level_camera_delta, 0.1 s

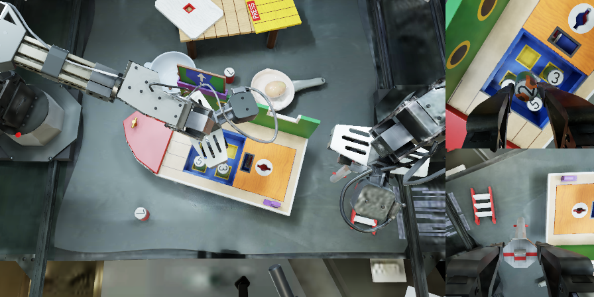R 251 607 159, 0 100 -1, -94 1 33, 38. L -9 712 241, 29 95 13, 37 1 -93, 26. Camera 825, 1 95 30, 100 -1 0

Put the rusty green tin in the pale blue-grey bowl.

R500500500500500500489 L466485489497516499490
